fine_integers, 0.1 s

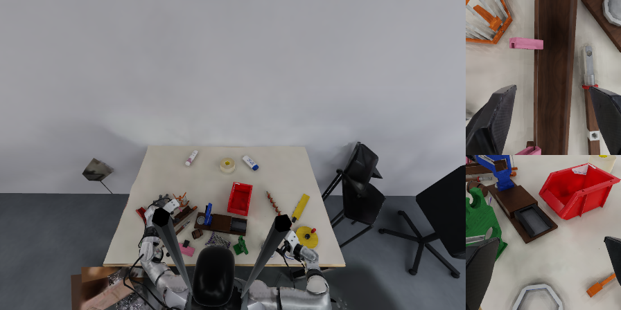R 253 -228 163, 59 74 -32, 78 -62 0, 81. L 352 278 71, 31 -33 -89, -70 -71 1, 61. Camera -49 -47 1061, 65 3 -76, 6 -100 1
25275,-22798,16278,-19851,-9568,-14319,8068,35183,27754,7125,26714,-10891,6293,6096

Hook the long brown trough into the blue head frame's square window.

25164,-22895,16167,-19913,-9546,-14253,8106,35181,27766,7131,26725,-10885,6293,6118
